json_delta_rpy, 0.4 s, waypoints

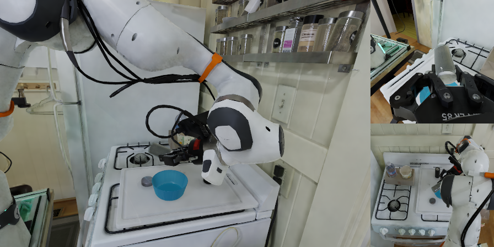R 464 -42 204, -41 81 -42, 89 45 -1, 42. Camera 246 -548 498, 46 83 -32, 88 -46 6

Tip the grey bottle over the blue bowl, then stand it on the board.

{"arm": {"position": {"x": -1.4, "y": 0.7, "z": -0.8}, "rotation": {"roll": -0.1, "pitch": -0.1, "yaw": -0.1}, "grip": 0.03}}
